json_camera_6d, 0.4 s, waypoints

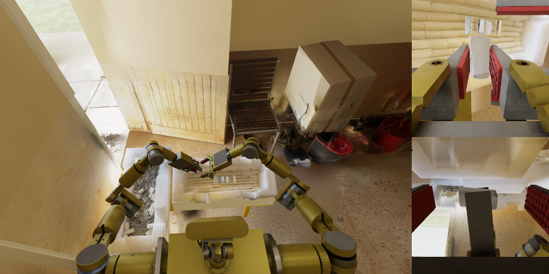R -26 188 1204, -73 45 51, 4 78 -62, 82. L -44 188 1203, 58 41 70, 81 -40 -43, 18. Camera 1328, -3 -63 -77
{"right": {"position": [-0.026, 0.188, 1.204], "rotation": [0.681, 0.433, 0.590, 0.044, 0.780, -0.624], "gripper": 0.082}, "left": {"position": [-0.044, 0.188, 1.203], "rotation": [-0.104, -0.818, 0.565, 0.810, -0.399, -0.430], "gripper": 0.018}}

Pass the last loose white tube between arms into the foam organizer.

{"right": {"position": [-0.024, 0.189, 1.206], "rotation": [0.682, 0.434, 0.589, 0.043, 0.780, -0.625], "gripper": 0.083}, "left": {"position": [-0.032, 0.187, 1.199], "rotation": [-0.106, -0.819, 0.564, 0.810, -0.400, -0.428], "gripper": 0.005}}
